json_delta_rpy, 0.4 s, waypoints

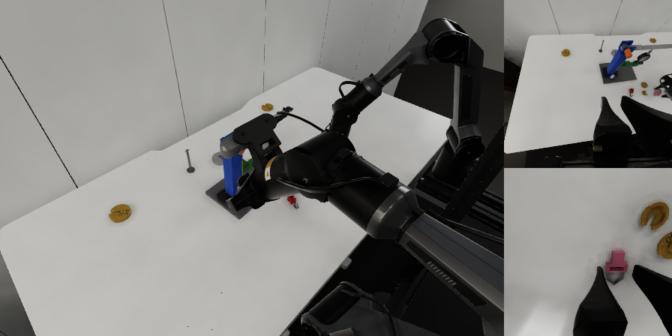R 255 -136 22, -1 2 -100, 92 39 0, 46. L 223 258 290, 64 -9 -76, -10 -99 4, 28. Camera -30 517 686, 50 -52 -69, -72 -69 0

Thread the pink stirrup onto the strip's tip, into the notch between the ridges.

{"right": {"position": {"x": 0.6, "y": -1.0, "z": -6.7}, "rotation": {"roll": 0.5, "pitch": 0.0, "yaw": -0.1}, "grip": 0.41}, "left": {"position": {"x": -0.1, "y": 0.0, "z": -0.1}}}
